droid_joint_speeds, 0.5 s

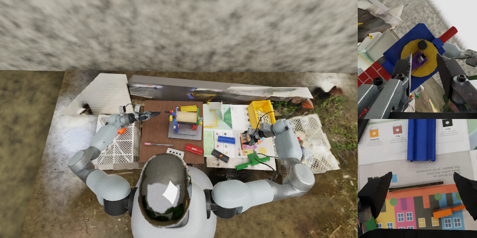R joints -12 16 -44 62 27 17 -74, 363 -474 72, -4 51 -86, 99 -11 -11, 73. L joints 26 -41 27 -67 -87 19 75, 474 111 254, 13 -98 16, -65 4 76, 29. Camera 63 -34 1337, 33 1 -94, 3 -100 0

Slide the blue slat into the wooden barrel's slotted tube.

[-0.07, 0.08, -0.03, -0.01, -0.02, 0.00, 0.12, 0.20, 0.00, 0.00, 0.00, 0.00, 0.00, 0.00, 0.00, 0.67]
